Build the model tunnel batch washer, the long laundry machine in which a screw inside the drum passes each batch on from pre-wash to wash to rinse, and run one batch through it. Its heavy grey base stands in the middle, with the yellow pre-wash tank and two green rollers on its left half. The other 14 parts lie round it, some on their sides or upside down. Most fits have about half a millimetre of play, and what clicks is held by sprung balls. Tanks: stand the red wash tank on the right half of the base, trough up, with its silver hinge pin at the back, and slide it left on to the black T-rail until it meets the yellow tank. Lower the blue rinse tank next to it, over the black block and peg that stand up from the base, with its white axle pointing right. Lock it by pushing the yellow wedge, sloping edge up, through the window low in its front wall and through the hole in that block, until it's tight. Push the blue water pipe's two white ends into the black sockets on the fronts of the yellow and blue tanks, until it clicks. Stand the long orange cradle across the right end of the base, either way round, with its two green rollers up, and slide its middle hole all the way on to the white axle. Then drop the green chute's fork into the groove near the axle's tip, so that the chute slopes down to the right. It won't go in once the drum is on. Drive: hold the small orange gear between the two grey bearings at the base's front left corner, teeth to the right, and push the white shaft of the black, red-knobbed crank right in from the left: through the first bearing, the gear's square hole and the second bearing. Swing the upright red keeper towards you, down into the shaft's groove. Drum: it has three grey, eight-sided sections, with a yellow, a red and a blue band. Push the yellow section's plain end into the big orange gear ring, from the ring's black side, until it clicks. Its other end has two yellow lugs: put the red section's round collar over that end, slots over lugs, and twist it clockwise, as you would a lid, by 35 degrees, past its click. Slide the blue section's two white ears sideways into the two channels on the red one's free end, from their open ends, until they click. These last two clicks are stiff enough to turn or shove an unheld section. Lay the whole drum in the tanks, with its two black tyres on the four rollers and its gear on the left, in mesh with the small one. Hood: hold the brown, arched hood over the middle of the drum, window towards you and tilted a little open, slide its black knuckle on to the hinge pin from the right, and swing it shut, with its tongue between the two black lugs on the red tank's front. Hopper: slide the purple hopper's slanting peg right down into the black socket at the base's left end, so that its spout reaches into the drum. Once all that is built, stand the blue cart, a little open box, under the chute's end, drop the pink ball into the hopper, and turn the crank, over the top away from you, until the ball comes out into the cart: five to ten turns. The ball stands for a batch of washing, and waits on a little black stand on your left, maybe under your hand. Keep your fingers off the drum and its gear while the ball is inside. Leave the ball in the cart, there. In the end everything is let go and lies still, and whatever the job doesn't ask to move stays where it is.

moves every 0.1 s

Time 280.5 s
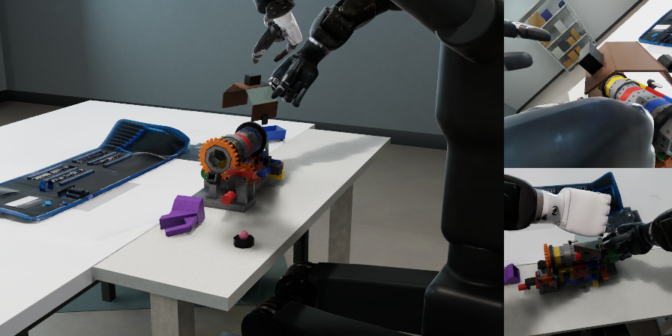C517 R510568586447526419444561556001e588515641 L509547584453577543571504570053e513473502

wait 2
L495509504
L490516508
L491517507
L493516506e488521501
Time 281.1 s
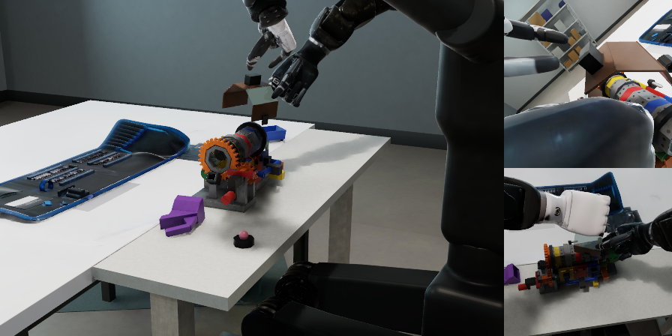C517 R510568586447526419444561556001e588515641 L506551586453578542571504570053e511476504

L494513506e488521499
L494513505
L493511503
L495508502
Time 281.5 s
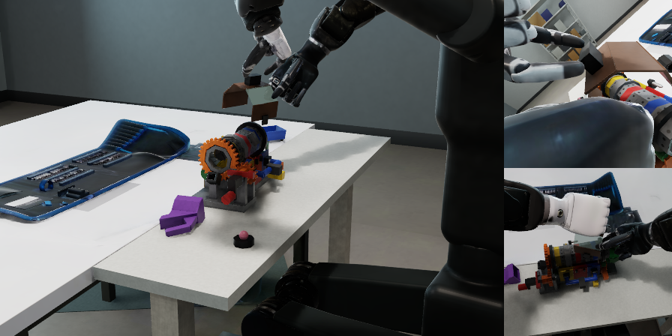C517 R510568586447526419444561556001e588515641 L504554588454577543571504570053e508482504

L497507503
L497507503
L497508503e495511500
L498507502e494511499
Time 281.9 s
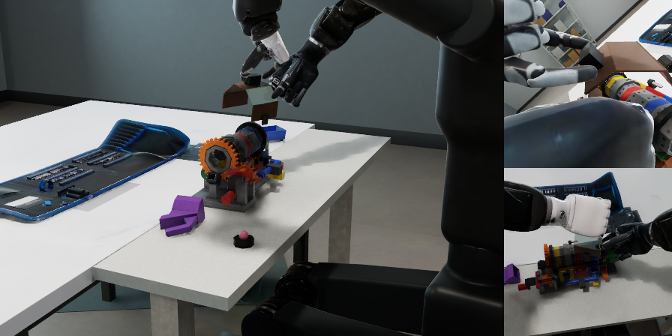C517 R510568586447526419444561556001e588515641 L503557589454577543572504569053e507485505

L498505501
L498502499
L498500499499500501460
L498500500499500501460
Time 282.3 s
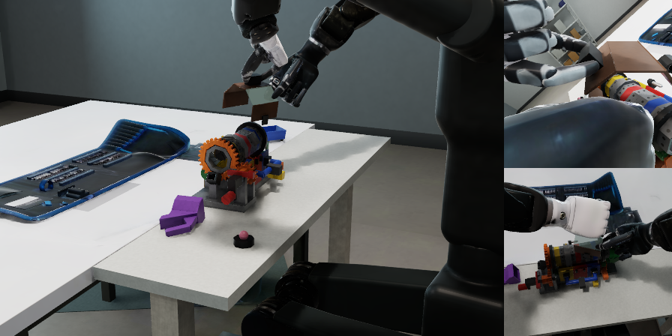C517 R510568586447526419444561556001e588515641 L502558589454578542571505570030e506486505

L500499501500500500474
L500500500500500500474
L500499500500500500474
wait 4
R500500500501500500516
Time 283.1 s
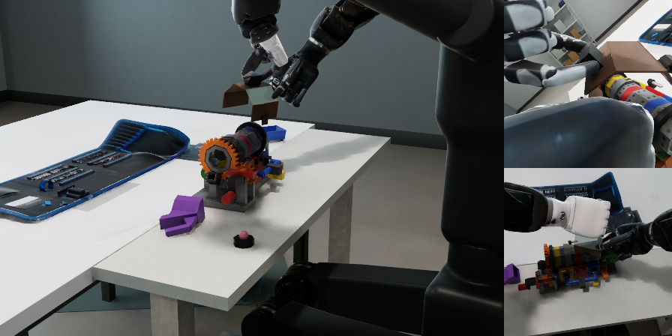C517 R510568586447526419444561556001e588515641 L502558589454578542571505570030e506486505

R500500500501500500516
R500500500500500500509
hold
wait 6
R510495516
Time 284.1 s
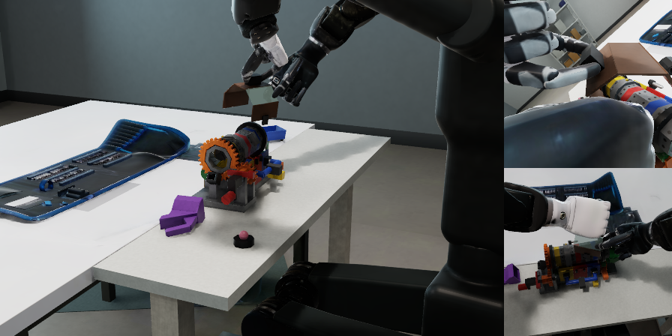C517 R510567586448525419443561555010e590514642 L502558589454578542571505570030e506486505

R520490531
R531481535506494508500
R538474527511488515500e548471520
R535481512515482518487e537474513
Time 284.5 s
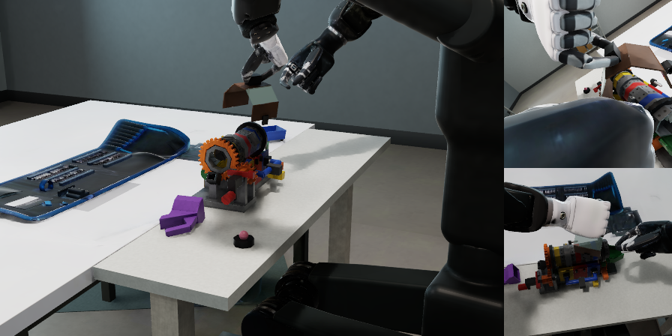C517 R522561595456528414428547552007e602509647 L502558589454578542571505570030e506486505

R527489505520477521487
R519497496521475521500
R517505493521475519500
R514509492521475519500e501493499 L496500501498494496490e498503499
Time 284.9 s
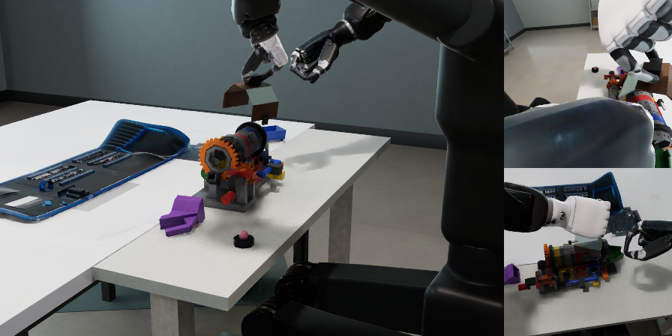C517 R528558593475543414406510533000e608505649 L502558589454578542571505570030e506486505

R513512491522476518500e497493498 L493500503495488491490e499503502
R510512490524476517500 L490501504494484488490
R507507488524474518500 L490503503493483488490
R506510488524475517500 L492508503493483488490
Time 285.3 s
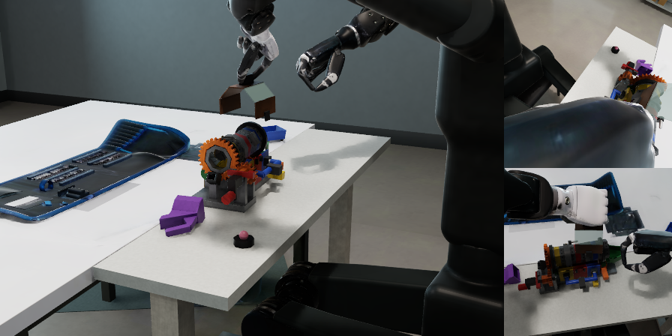C517 R533564589490570430403477490000e605504648 L498559590461589524553500585030e506487507

R505512489525476517500 L492510503493483488490
R504513488526476517500 L490517502494487491490
R503513488526476517500 L488521502495491494490
R502513488526476517500 L491523501497495496490
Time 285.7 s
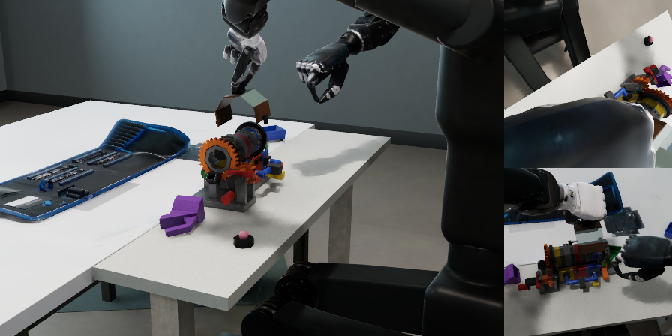C517 R535570585490590458422467447000e599502645 L494564592468594512538501593030e506490511

R502514488526476518500 L494523501498498498490
R501516487526477518500e479504490 L497522500
R502519487527479518500e478510490 L499520499
R501521487527481519500 L500516499
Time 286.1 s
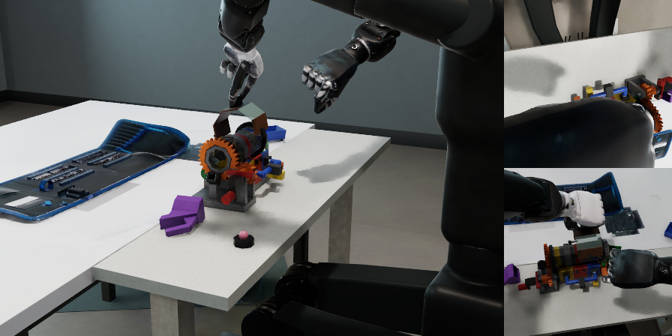C517 R534575582470595492453478415000e592504642 L493571592470595510536502593030e505495513

R501523486526481519500 L499514499
R498527486525484520500 L499508499
R497532487525487521500 L499504499
R494538486525491521500
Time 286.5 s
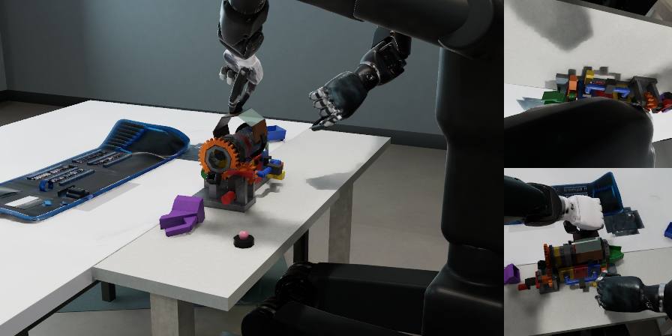C517 R531584579439577519477506403000e587520639 L492573591470595510536502593030e505497513

R490541487526494522500
R483545490525498519500e487566475
R476546493523501516500e495568474
R475537501513504508500
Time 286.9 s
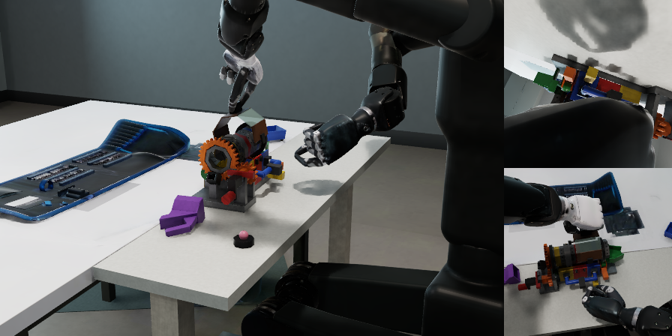C517 R522599578421547540473533409000e581540631 L492574591470595510536502593030e504497513

R478526503505504501500
R485509502e502513496
R493502501e505509501
hold
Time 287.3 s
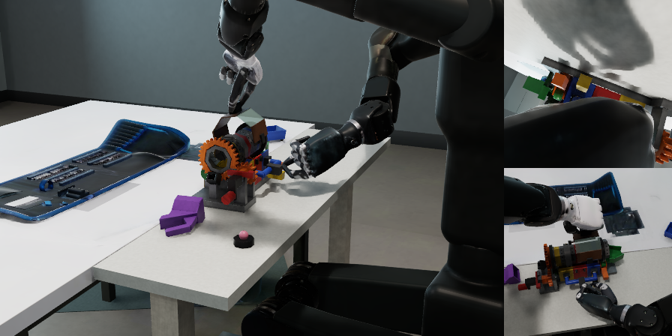C517 R516603579422545544470535411000e581546628 L492574591470595510536502593030e504497513

R502502502
hold
hold
hold
